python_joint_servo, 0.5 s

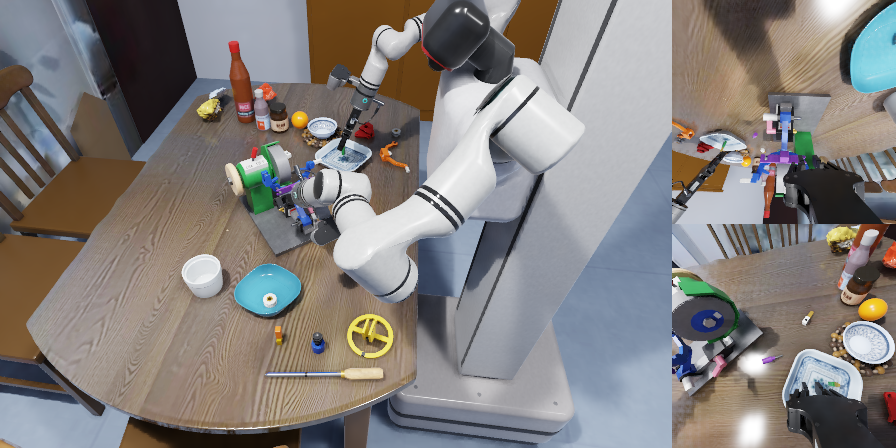R joints 5 70 -116 -111 -129 -61 221, 303 -321 79, 35 9 -93, -7 -99 -12, 19. L joints -37 -86 139 103 145 33 -30, 388 6 146, 47 -60 -65, 76 65 -4, 22. Camera 158 725 807, 11 -70 -71, -99 -15 -1
right.servo_j([0.079, 1.214, -2.016, -1.942, -2.257, -1.057, 3.849])
right.gripper.move(0.019)
left.servo_j([-0.646, -1.499, 2.430, 1.798, 2.523, 0.580, -0.524])
left.gripper.move(0.022)

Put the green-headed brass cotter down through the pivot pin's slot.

right.servo_j([0.028, 1.250, -2.001, -1.998, -2.487, -1.187, 4.005])
right.gripper.move(0.018)
left.servo_j([-0.644, -1.499, 2.432, 1.796, 2.523, 0.577, -0.522])
left.gripper.move(0.021)
